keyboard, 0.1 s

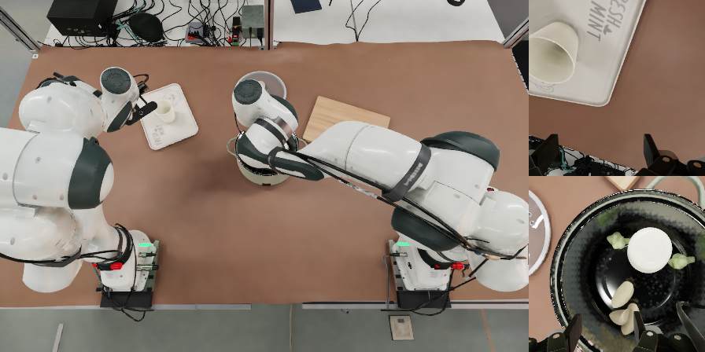R -38 864 470, 2 98 19, 40 17 -90, 58. L -521 849 632, -37 82 44, -76 0 -65, 89. Camera 1037, -1 94 35, 100 1 0

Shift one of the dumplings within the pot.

R> x1 L> x1
